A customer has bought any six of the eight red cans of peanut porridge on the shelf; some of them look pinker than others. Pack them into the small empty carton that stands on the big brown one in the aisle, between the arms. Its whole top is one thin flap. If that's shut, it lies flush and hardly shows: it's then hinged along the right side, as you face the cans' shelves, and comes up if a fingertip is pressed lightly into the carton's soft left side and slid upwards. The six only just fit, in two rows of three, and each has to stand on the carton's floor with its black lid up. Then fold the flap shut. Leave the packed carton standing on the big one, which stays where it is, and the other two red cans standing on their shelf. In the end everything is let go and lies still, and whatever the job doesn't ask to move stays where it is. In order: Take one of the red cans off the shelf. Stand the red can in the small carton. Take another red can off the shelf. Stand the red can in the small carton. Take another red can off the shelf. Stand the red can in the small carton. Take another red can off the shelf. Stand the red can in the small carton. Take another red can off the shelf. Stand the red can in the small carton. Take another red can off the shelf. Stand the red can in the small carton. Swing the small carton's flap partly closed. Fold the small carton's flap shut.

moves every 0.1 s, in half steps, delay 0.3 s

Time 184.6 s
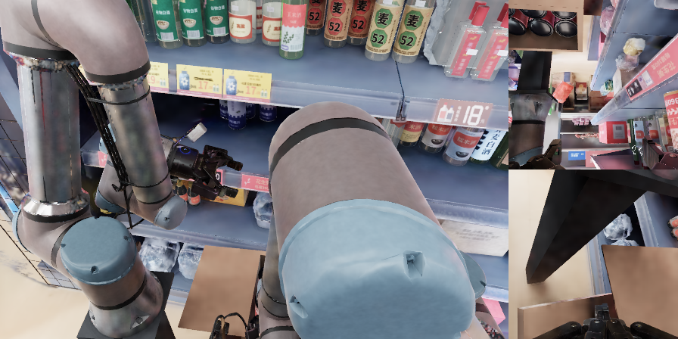C543 R474704325482583553531453583000 L493644395594534491510500600088

hold
hold
R497510505
R496520511
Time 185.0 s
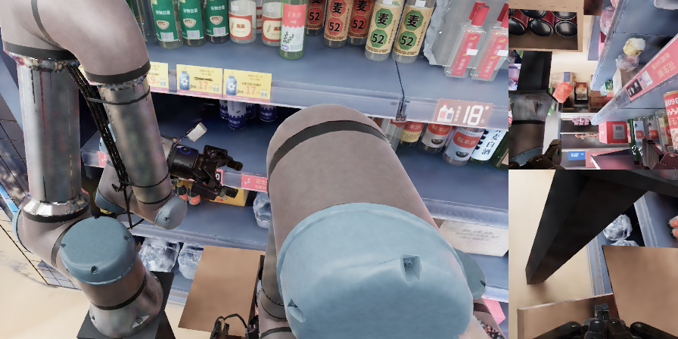C543 R474704325482582554531453583000 L493644395594534491510500600088

R494528518
R493534524
R492538526
R492540526
R492542526
R492540526
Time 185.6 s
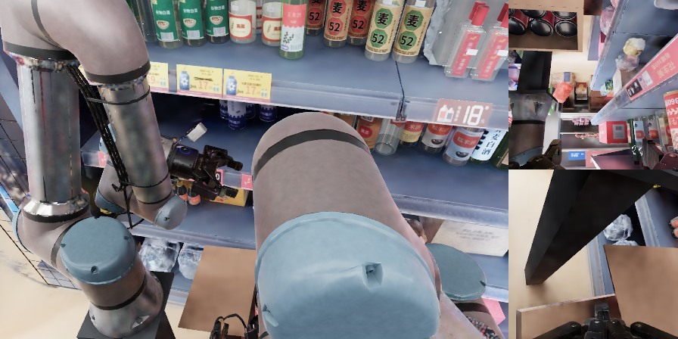C543 R474707326481582554531453583000 L493644395594534491510500600088

R492540526
R492540528
R492526530
R494514530502500500500
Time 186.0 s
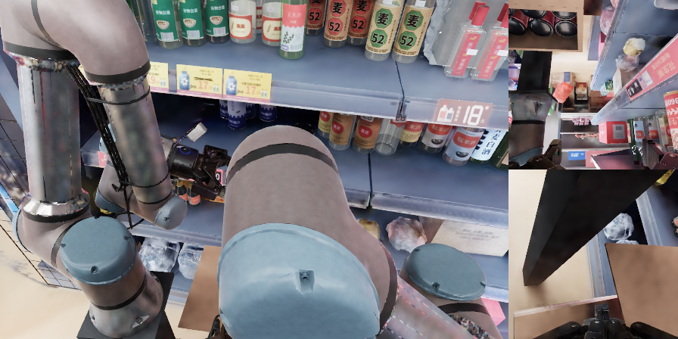C543 R473712330481582554531453583000 L493644395594534491510500600088

R491494525502502498500
R488480519503504497500
R487468515505504497500
R484458512505504497500
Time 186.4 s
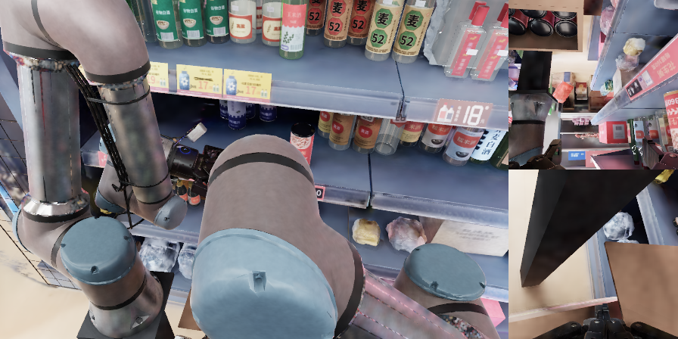C543 R472716333481582554531453583000 L493644395594534491510500600088

R486454509506506499500
R487452507506504499500
R489450505506506499500
R491450504506504499500
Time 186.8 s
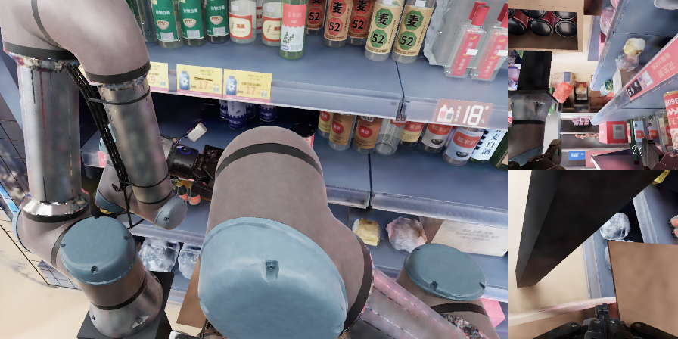C543 R470713335483581556531451581000 L493644395594534491510500600088

R493450504505504497500
R496450501505504497500
R500450500502502498500
R505450497499502496500
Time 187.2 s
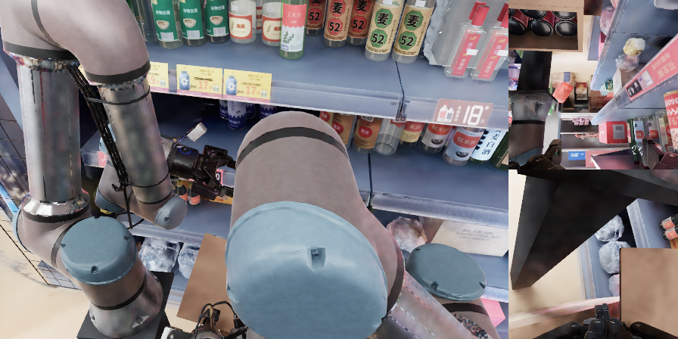C543 R469707335485580558532449579000 L493644395594534491510500600088

R507450496495500497500
R511450495495500495500
R515452493493498495500
R517454494493498495500
